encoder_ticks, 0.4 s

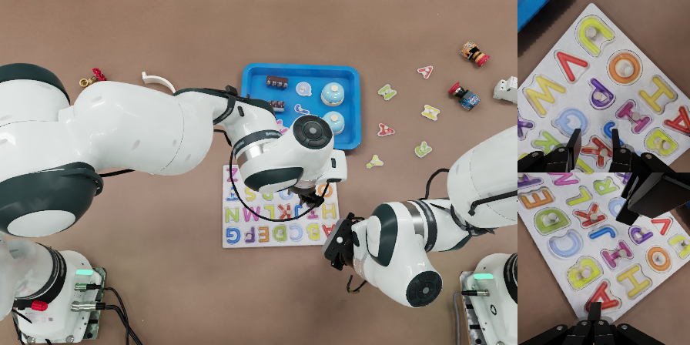R joints 62 13 16 -154 -111 153 122, 106 -135 21, 44 28 -85, 83 -49 27, 0. L joints -68 30 -3 -114 3 143 -29, 203 -42 54, -2 1 -100, -69 -72 1, 36. Camera -110 23 1043, 35 3 -93, 1 -100 -3
2749,2195,2227,299,785,3790,3431,0,1270,2389,2015,749,2088,3680,1718,36

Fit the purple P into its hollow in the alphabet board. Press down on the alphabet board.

2747,2216,2224,305,794,3793,3424,0,1205,2225,2052,483,2237,3830,1661,32
